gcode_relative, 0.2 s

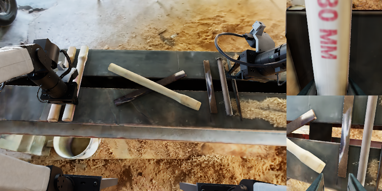R 329 -241 148, 28 30 -91, 10 -95 -28, 30. L 275 294 22, -1 -1 -100, 2 -100 1, 36. Camera 49 3 554, 44 5 -90, 5 -100 -3

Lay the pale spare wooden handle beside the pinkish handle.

T1 G91 G1 X0.0 Y0.0 Z0.0 A0.0 B0.0 C0.0 S29.8
T2 G91 G1 X-0.8 Y-0.1 Z0.0 A0.0 B0.5 C-0.1 S48.3
